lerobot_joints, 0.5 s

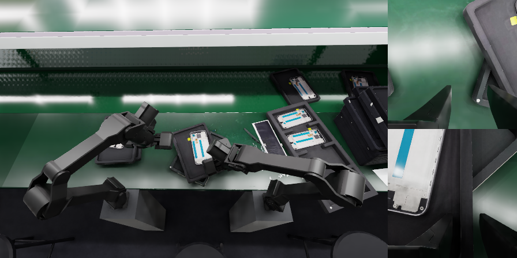R joints 62 69 35 -35 16 38, 159 -110 47, 41 17 -90, 36 -93 -1, 23. L joints -37 67 55 -60 3 -31, 188 152 133, 22 -23 -95, -13 -97 21, 31. Camera -154 -19 838, 51 3 -86, 1 -100 -3
{"right_j1.pos": 61.7, "right_j2.pos": 69.5, "right_j3.pos": 35.1, "right_j4.pos": -34.5, "right_j5.pos": 16.3, "right_j6.pos": 37.5, "right_grip.pos": 27, "left_j1.pos": -36.6, "left_j2.pos": 66.5, "left_j3.pos": 55.3, "left_j4.pos": -60.3, "left_j5.pos": 3.1, "left_j6.pos": -31.0, "left_grip.pos": 36}

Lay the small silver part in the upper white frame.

{"right_j1.pos": 61.5, "right_j2.pos": 68.2, "right_j3.pos": 38.7, "right_j4.pos": -39.7, "right_j5.pos": 16.2, "right_j6.pos": 37.8, "right_grip.pos": 25, "left_j1.pos": -36.6, "left_j2.pos": 66.5, "left_j3.pos": 55.3, "left_j4.pos": -60.3, "left_j5.pos": 3.1, "left_j6.pos": -31.0, "left_grip.pos": 37}
